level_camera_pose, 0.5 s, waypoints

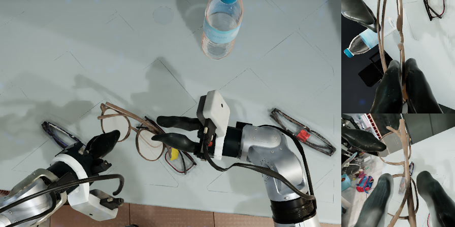R -15 705 184, -97 10 20, 23 37 90, 22. L -93 691 166, 53 55 65, -67 74 -7, 3. Camera 847, 0 96 29, 100 0 0
R496676296403510520523537590022 L477673292553555565433574493003

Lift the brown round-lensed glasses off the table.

R498677296403510523525538589023 L477673292553555565433574493000
